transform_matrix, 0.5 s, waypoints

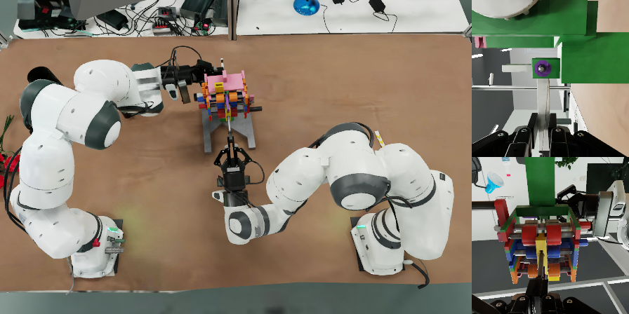R 281 18 244, 92 8 38, -9 100 1, 11. L 578 57 239, 11 -99 -2, -1 2 -100, 14. Camera -177 3 1172, 39 0 -92, -1 -100 0
right matrix: 0.383 -0.087 0.920 0.281 0.041 0.996 0.077 0.018 -0.923 0.009 0.385 0.244; gripper: 0.011
left matrix: -0.994 -0.011 0.110 0.578 -0.110 0.020 -0.994 0.057 0.009 -1.000 -0.021 0.239; gripper: 0.014

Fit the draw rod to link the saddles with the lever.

right matrix: 0.378 -0.087 0.922 0.301 0.032 0.996 0.081 0.021 -0.925 -0.001 0.380 0.247; gripper: 0.000
left matrix: -0.994 -0.011 0.109 0.578 -0.110 0.018 -0.994 0.057 0.009 -1.000 -0.019 0.240; gripper: 0.000
